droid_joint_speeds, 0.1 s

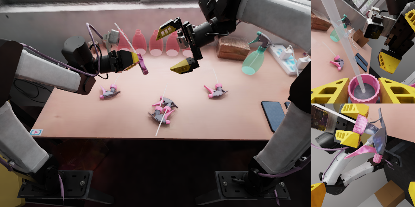R joints 20 105 99 -64 -63 46, 312 -39 275, -16 89 -43, -33 -46 -82, 94. L joints -16 103 45 64 62 -52, 353 57 223, 20 -98 5, -69 -11 72, 31. Camera -80 -6 558, 59 0 -81, 0 -100 0

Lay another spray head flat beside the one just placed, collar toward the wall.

[-0.02, 0.04, 0.03, -0.05, -0.03, -0.03, 0.01, 0.00, -0.01, 0.00, 0.00, -0.01, 0.01, 1.00]
